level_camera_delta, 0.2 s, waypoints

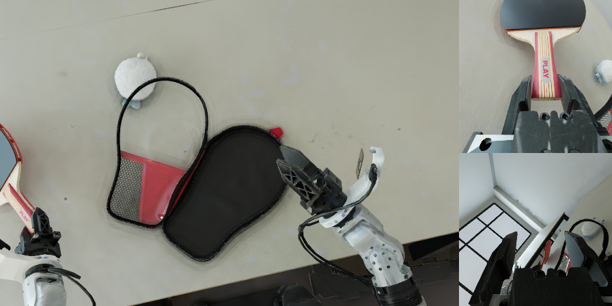R 83 737 268, -72 -34 60, 15 77 62, 61. L -343 895 210, -36 43 83, 57 -60 56, 34. Camera 949, 0 94 35, 100 0 0

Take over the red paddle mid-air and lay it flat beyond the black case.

R500500500500500499501 L499522494473506529466
